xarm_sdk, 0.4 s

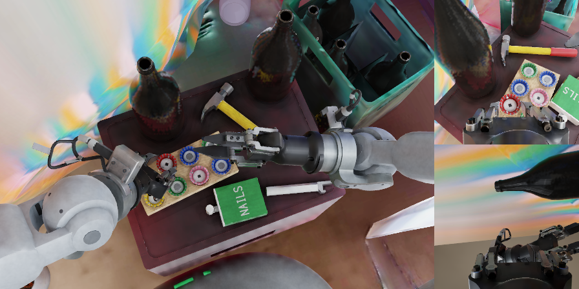R 359 -89 570, 33 90 28, 3 29 -96, 50. L 390 -21 428, 31 -42 -85, -81 -58 0, 36. Camera 136 -25 1389, 25 -10 -96, -36 -93 0
right.set_servo_cartesian([358.6, -89.2, 570.0, -73.7, 3.7, -19.0])
right.set_gripper_position(440)
left.set_servo_cartesian([389.7, -20.7, 427.9, -179.8, -31.5, -54.6])
left.set_gripper_position(314)

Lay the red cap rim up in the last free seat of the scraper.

right.set_servo_cartesian([358.7, -89.3, 569.9, -73.7, 3.7, -19.0])
right.set_gripper_position(441)
left.set_servo_cartesian([390.6, -18.5, 423.3, -179.9, -31.2, -54.3])
left.set_gripper_position(0)
